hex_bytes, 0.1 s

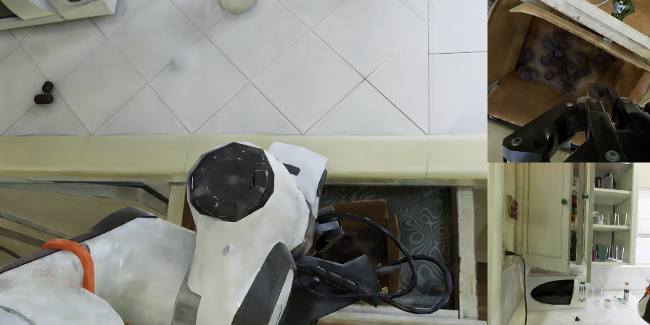R -130 766 125, -1 100 -2, -93 -2 -36, 13. Camera 711, -25 92 31, 97 26 0

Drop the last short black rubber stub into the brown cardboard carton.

8008008008017FA804FFF
